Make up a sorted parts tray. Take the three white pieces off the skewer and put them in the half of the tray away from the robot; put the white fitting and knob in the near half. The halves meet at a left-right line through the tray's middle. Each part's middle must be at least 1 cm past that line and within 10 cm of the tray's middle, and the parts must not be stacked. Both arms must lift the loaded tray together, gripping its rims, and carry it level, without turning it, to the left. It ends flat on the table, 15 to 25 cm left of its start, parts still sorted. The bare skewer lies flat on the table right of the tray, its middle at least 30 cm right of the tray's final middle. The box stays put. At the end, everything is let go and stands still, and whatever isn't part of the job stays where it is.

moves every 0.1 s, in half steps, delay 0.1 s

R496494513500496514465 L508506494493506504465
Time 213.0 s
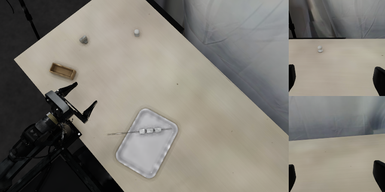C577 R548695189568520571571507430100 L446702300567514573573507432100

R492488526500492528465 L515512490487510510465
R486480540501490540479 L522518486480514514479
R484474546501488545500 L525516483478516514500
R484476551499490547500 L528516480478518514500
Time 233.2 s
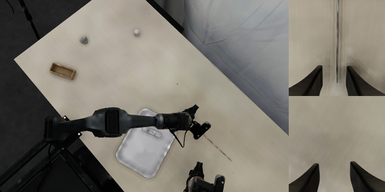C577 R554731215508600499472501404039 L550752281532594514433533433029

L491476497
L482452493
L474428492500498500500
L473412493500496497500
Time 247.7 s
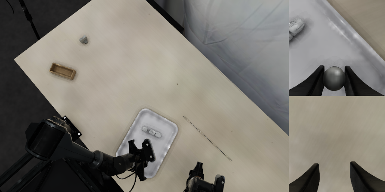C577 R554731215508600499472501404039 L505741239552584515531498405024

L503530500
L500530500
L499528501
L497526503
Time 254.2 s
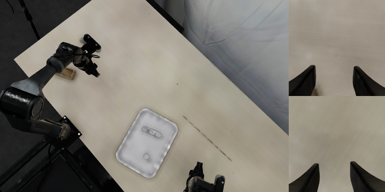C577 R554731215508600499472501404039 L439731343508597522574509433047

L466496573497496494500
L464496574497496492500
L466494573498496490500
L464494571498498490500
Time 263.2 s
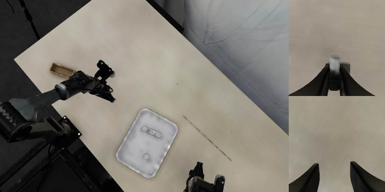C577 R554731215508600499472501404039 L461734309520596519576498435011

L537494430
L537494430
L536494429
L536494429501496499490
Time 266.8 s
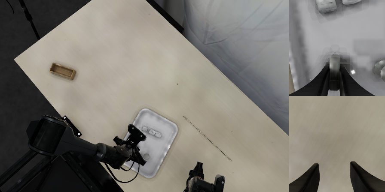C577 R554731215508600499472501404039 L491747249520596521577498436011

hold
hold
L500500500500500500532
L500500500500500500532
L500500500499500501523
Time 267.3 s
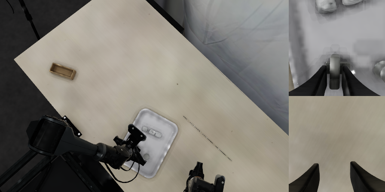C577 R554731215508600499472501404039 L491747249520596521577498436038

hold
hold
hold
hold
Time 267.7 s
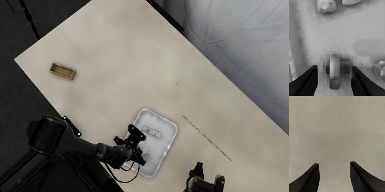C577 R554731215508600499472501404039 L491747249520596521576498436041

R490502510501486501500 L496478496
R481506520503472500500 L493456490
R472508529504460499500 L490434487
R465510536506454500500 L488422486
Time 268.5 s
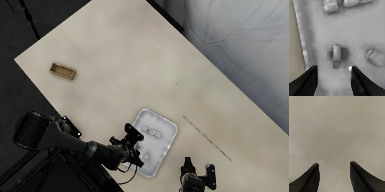C577 R547733222508600505509505400039 L489734250520597516578494438041

R462510539507450501500 L478512565473484505500
R462512539506450500500 L483518564470486502500
R461512540506450500500 L488516561470486499500
R461514540506450500500 L490514560470486499500
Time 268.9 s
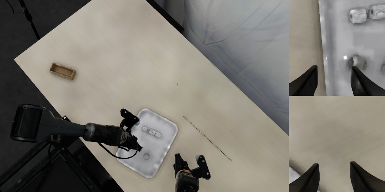C577 R542734228506599510535508407039 L484737262513599502585490448041

R461514540507450501500 L494506538480492497500
R462514542508450500500 L499500516489498497500
R462512542508450500500
R462512542508450500500
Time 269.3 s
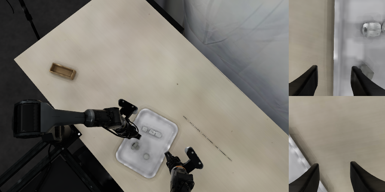C577 R536735234502599515559510420039 L484738267514599494587485453041

R474508533506466500500
R476506533506470500500
R478504534506472500500
R476504536508470500500
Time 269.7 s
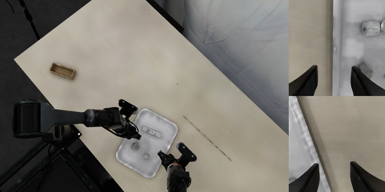C577 R532737237499599516573511433039 L484738266514599493587485452041

R482504530507478501500
R483502529507480501500
R483502526506482500500
R483502529506480500500
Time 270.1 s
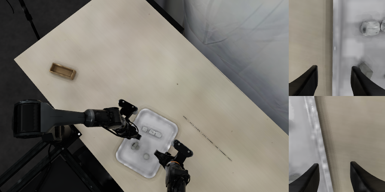C577 R529737240497598517580513442039 L484738266514599493587484452041

R483502529506480500500
R483502529506480500500
R488502524506488500500
R492500520506492500500
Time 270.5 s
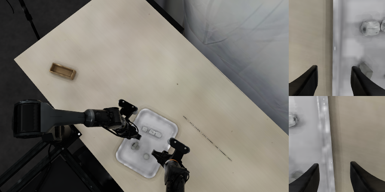C577 R527738242495598517586513450039 L484738266514599493587484452041

R493500518506498500500
R495500517
R495500514
R495500514
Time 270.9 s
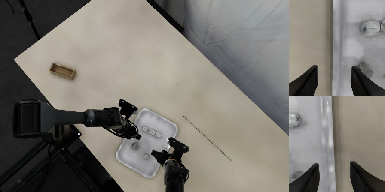C577 R527738242496598518586513451039 L484738266514599493587484452041

R496500513
R497500509
R499500504
hold
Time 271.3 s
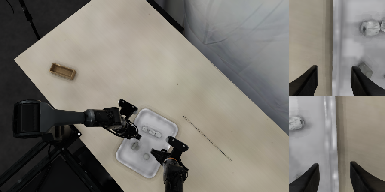C577 R526738244495598520586514451039 L484738266514599493587484452041

hold
hold
R499520504500500500489 L504520499500500500487
R499534507500500500489 L506536497500500500487
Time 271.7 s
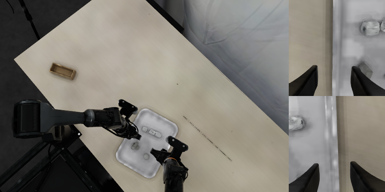C577 R526739244495598520586514451035 L484738266515599494587484453036

R499542510500500500494 L507546496500500500493
R500540506 L504544496
R499534501 L504538496
R499528499 L504532496
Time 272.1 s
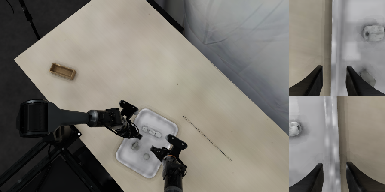C577 R526744246495598521586515451029 L485744267516599494587483453029

R499526496 L503528494
R498524493 L501528493
R498524493 L500526492
R497524492 L498526493
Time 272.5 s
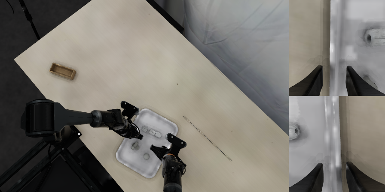C577 R526747248495598521586515451029 L486748266516599494587483454029

R498522490 L498522493
R498516490 L499516496
R500510489 L497512494
R498506487 L497510494
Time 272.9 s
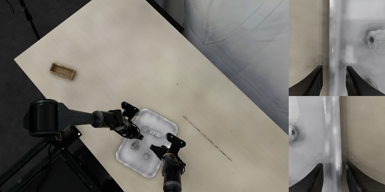C577 R526749248495598521586515451029 L486749266516598494587483454029

R498506487 L497508494
R498506487 L497508494
R498506487 L497506497
R498504490 L499504499
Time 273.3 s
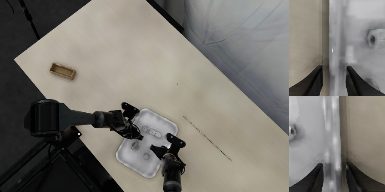C577 R526750247495598520586514451029 L486750266515599494587484453029

R500502494
hold
hold
hold
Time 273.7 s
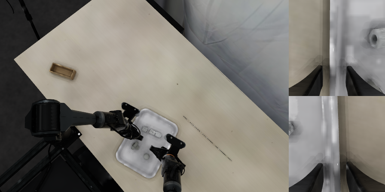C577 R526750246495598520586514451029 L486750266515599494587484453029

R500500500500500500471 L500500500500500500471
R500500500500500500471 L500500500500500500471
R500498500500500500486 L500500500500500500486
R500500500500500500486 L500500500500500500489
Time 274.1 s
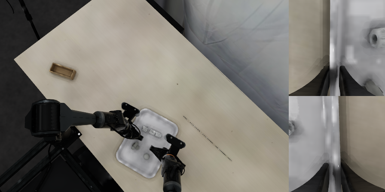C577 R526750247495598520586514451015 L486750266515599494587484453012

R500500500500500500486 L500500500500500500489
L500500500500500500489
R500480500 L500478500
R500458500 L499458499
R490442507 L489442509
R482432521 L483434520
R468448541 L468450539
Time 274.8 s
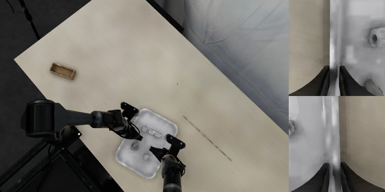C577 R525744247494598519586514452015 L484745266515599493587484453012

R457468553 L457468553
R447482560 L449484559
R446490562 L443492559
R444492560 L443494559501500501490
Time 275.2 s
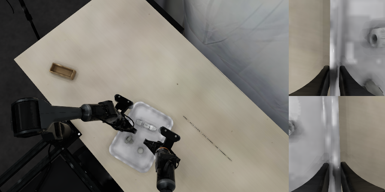C577 R517741256495598520586515451015 L477741275515599494586484452012

R444492560500500500490 L443494559
R444492560 L443494559
R443490562 L441494557
R443490559 L443494556
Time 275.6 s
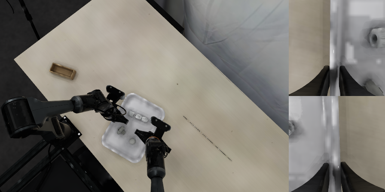C577 R508741266494598520586515451015 L468741285515599494587484452012

R443490559 L443494556
R444492557 L441496555
R447494555 L444498552
R464494537 L461498535
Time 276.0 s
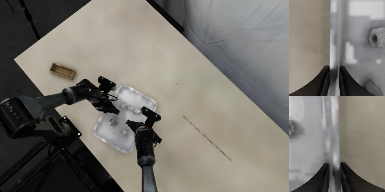C577 R499742275494598520586515451015 L459742294514599494587484453012

R475508529 L473510524
R482518521 L479520519
R482524521 L480526517
R489518514 L489518511
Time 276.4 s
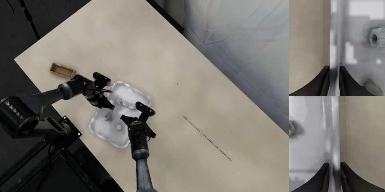C577 R494744279494598520586515451014 L454744298514599493587484453012

R496516510 L494516506
R502516507 L499516504
R502518507 L500518503
R501518504 L500518503
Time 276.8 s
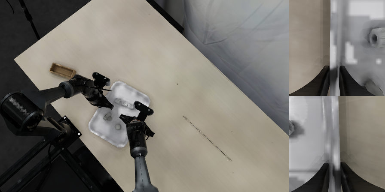C577 R494747279494598519586515451014 L454747299515599493587484453012

R501518504 L500516503
R501518504 L499516501
R500516503 L499516501
R500512503 L500510500
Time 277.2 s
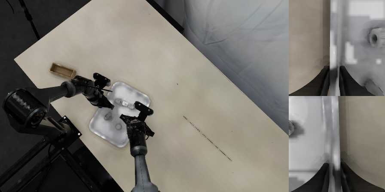C577 R494750280494598519586515451014 L454750299515599493587484453012

R500506503 L500504500
R501504501
R501504501
R500504500
R500504500
R501504501
R501504501
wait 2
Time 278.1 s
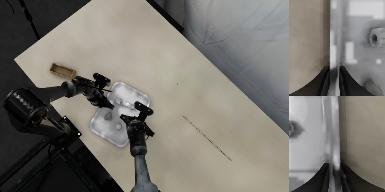C577 R494750280495598520586515451014 L454750299515599493586484452012

hold
hold
R501502501501500501517 L499502499501498501519
R501502501501500501517 L499502499501498501519
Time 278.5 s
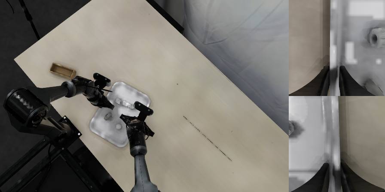C577 R494750280495598520586514451016 L454750299515599493586483452013

R500502500500500500513 L499502499501498501515
R499494499
R499494499 L500496503
R500494497 L500496503
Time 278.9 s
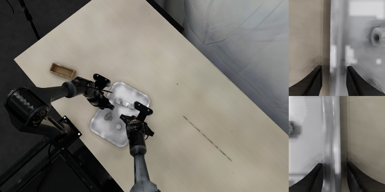C577 R494751280495598520586514452030 L454751299515599494587484453030

R499494499 L499496501
R501474493 L497476503
R501454487 L496454504
R505436483 L492436506
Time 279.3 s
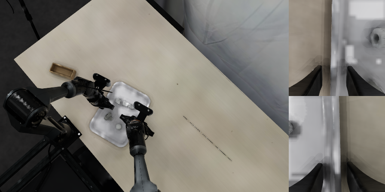C577 R494750279496598519586514452030 L454749299515599495587484453030

R508426483 L487430507
R519428480 L478432512
R528432477 L469434515
R538438475 L462438519
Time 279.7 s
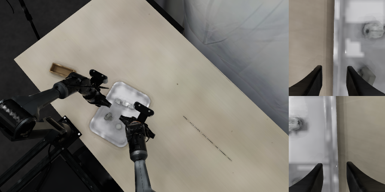C577 R496739277496598520586514451030 L451738301515599495587484454030

R541440475 L461440520
R528460483 L472460515
R514476488 L487478507
R503490494 L494490503
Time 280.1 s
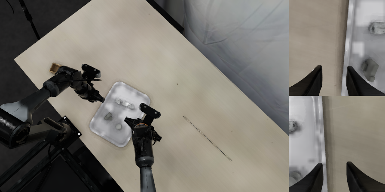C577 R501732274496598520586513451030 L446732303514599494588484454030

R501494496 L499492504
R500492497 L500492503
R500492497 L500492503
R501492499 L500492503
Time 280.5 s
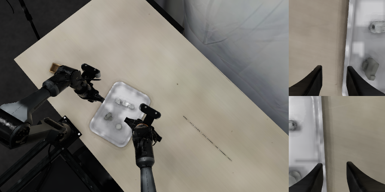C577 R501732274496598520586514451030 L446732303515599494587484454030

R501494499 L499496501
hold
hold
hold
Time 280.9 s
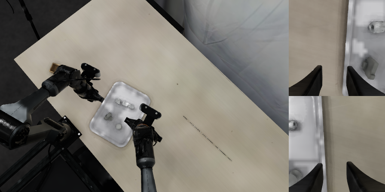C577 R501731274495598520586514451030 L446731303515599494587484453030

hold
hold
hold
hold
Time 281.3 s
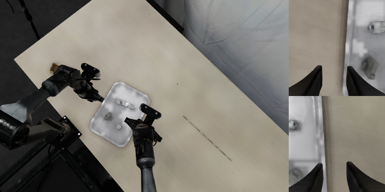C577 R501731274495598520586514451030 L446731303515599494587484453030

hold
hold
hold
hold
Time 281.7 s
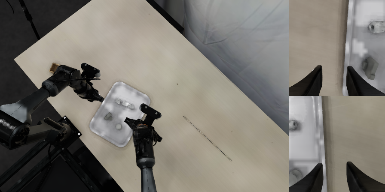C577 R501731274495598520586514451030 L446731303515599494587484453030

hold
hold
hold
hold
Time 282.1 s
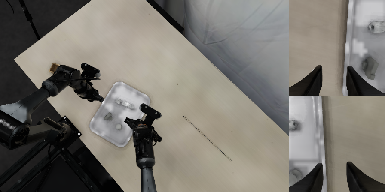C577 R501731274495598520586514451030 L446731303515599494587484453030

done
